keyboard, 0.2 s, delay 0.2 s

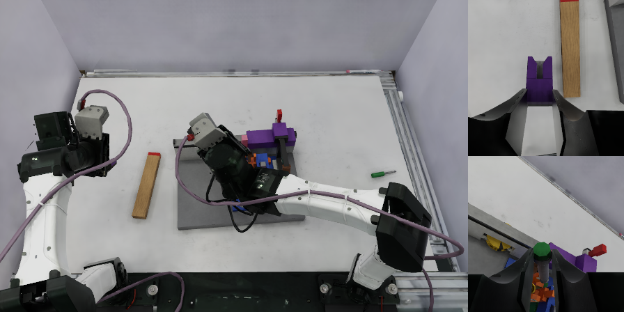R -24 703 480, -24 23 94, 80 -50 33, 20. L -332 752 434, 9 77 64, 99 1 -16, 28. Camera 954, 0 86 52, 100 0 0

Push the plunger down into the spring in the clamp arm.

R> d9 r2 s2 i1 e2 j5 x20 L> x28
